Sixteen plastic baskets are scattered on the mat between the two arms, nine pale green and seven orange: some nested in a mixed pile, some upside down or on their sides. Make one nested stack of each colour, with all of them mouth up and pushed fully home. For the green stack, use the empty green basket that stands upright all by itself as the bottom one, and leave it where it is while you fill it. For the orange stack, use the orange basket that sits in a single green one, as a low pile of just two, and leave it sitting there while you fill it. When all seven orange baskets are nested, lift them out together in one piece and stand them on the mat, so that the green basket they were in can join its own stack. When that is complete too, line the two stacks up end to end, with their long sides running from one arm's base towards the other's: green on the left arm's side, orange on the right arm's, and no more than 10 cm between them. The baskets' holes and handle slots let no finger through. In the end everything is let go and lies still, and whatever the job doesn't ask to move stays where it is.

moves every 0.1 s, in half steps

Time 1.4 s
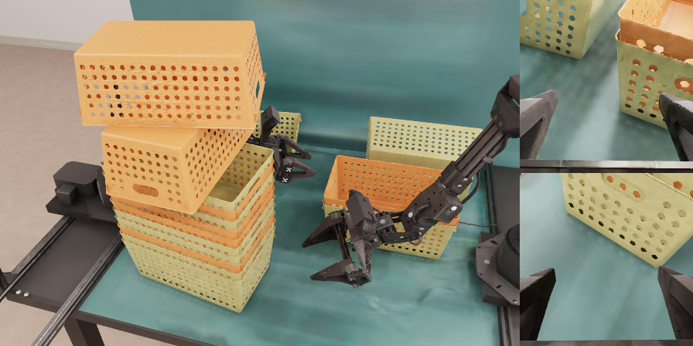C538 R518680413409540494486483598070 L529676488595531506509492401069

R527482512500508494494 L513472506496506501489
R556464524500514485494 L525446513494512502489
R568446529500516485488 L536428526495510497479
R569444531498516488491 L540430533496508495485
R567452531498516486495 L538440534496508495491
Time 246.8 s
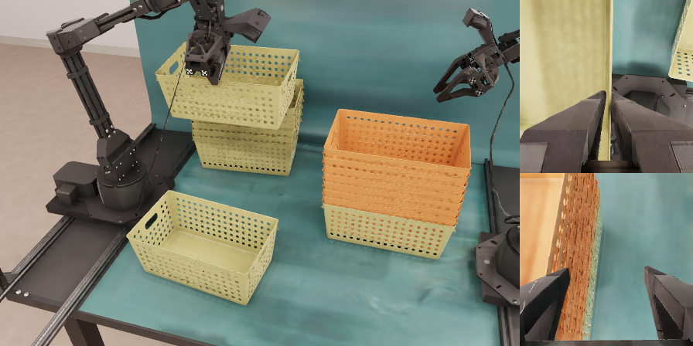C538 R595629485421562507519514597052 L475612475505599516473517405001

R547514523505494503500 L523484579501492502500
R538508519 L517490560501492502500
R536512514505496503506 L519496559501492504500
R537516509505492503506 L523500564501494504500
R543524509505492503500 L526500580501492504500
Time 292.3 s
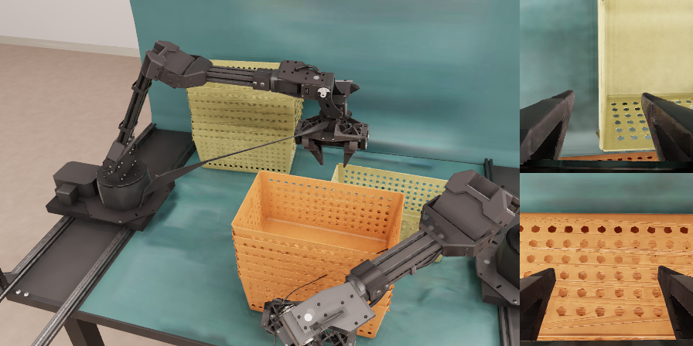C538 R519685380522578559405502532070 L537662468515597517595491469045

R497472505 L508486498
R498472507 L504490499
R497474505 L502494499
R499476503
R499480498
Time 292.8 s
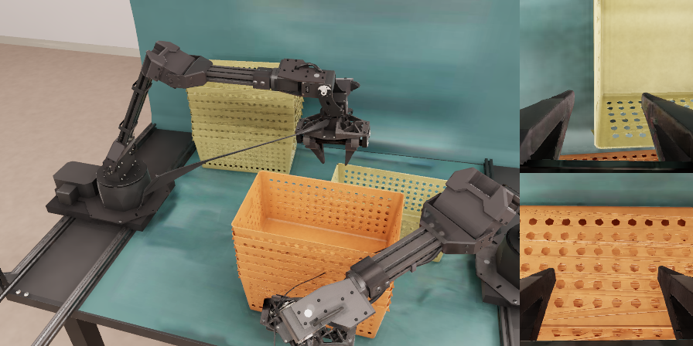C538 R519682381521578559405502531070 L537661468515597517595490470045

R500488500
R502496499
hold
hold
hold
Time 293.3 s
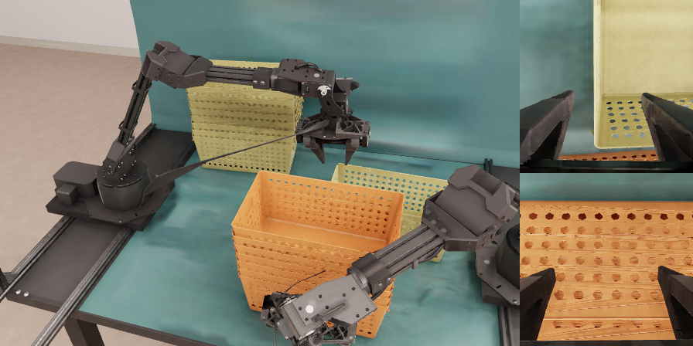C538 R519681381521578559405501531070 L537660468516597517595490470045

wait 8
L502530499
L502560499
L499562498
L496574501501500504489
L496586501502500506489
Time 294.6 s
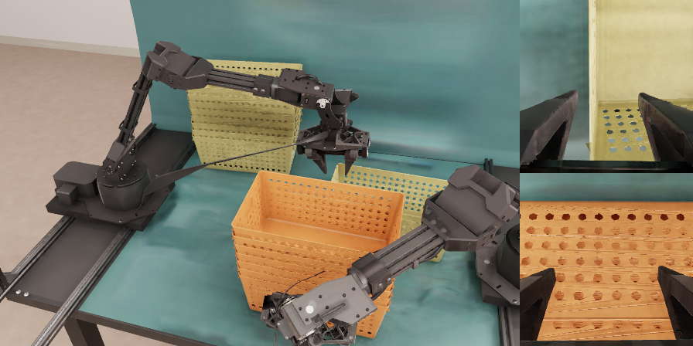C538 R519681381521578559405502531070 L538669467517597516595488470038

L496582501502500506489
L494568502502500506495
L495542504
L495528504
L495520504
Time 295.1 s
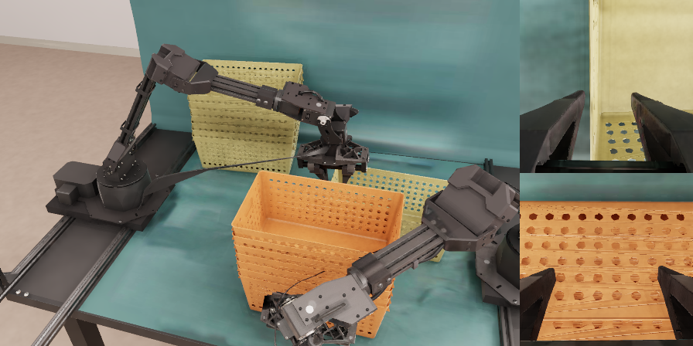C538 R519681381521578559405502531070 L539677467516597516595489470031

L493518504
L495518504
L495516504
L495514504501500502470
L497508503501500502470
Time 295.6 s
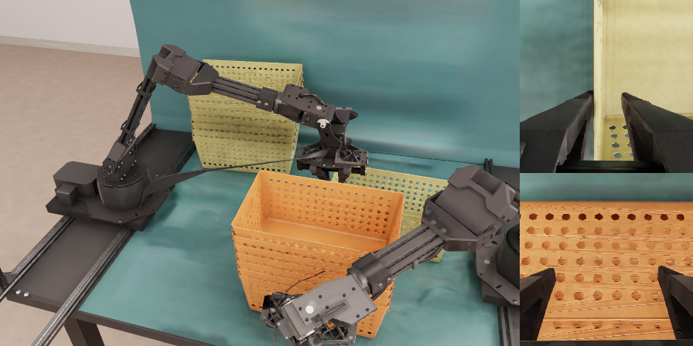C538 R519681381521578559405502531070 L538679467515597517595490470009

L498504501500500500483
hold
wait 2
L498488501
L498474501
L500454500
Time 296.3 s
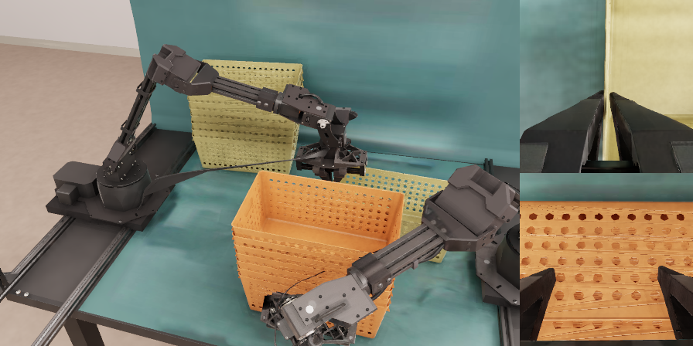C538 R519681381521578559405502531070 L537678468514597517595492470001

L502438499
L508418498
L507402496498502494500
L509416495498502492500
L507440496497502490500
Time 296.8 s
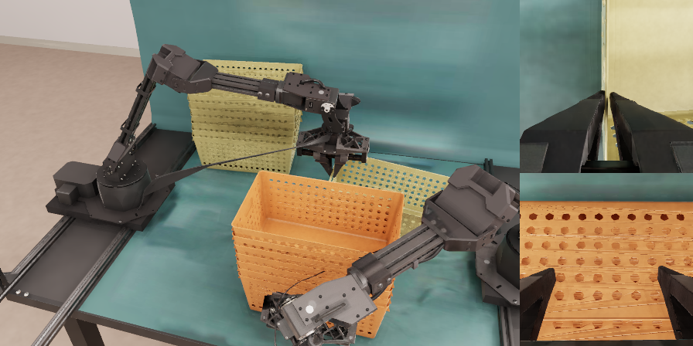C538 R519681381521578559405502531070 L537669468511598518595495471001

L508456498497500490500
L506460498497502490500
L506464498498502492500
L508462498497500490500
L506470498498500492500
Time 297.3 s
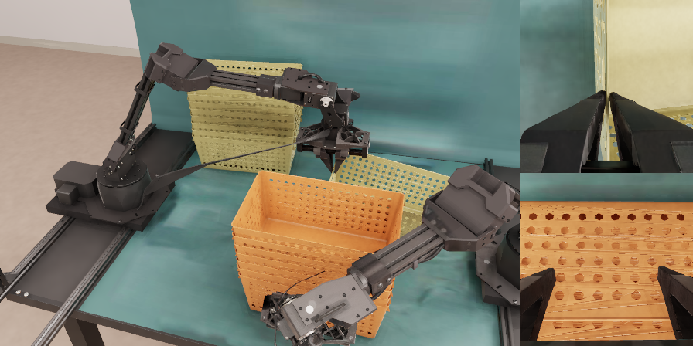C538 R519681381521578559405502531070 L537666468513598518595492470001

L504482499
L504492499
hold
hold
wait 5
L495468510498500494500
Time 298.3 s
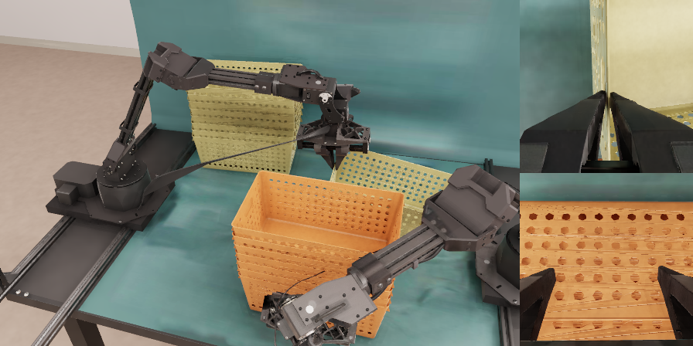C538 R519681381521578559405502531070 L538664467515597517595490470001

L492438519496502489500
L481404533495502485500
L475392548495500485500
L465392555496500489500
L461394555498500492500
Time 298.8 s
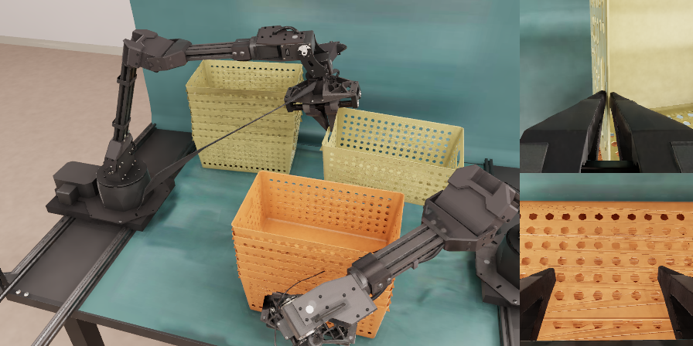C538 R519681381521578559405502531070 L534640474528595513592477468001

L456396552498500494500
L454396553499500496500
L449396558499500496500
L445400559499500496500
L437410564
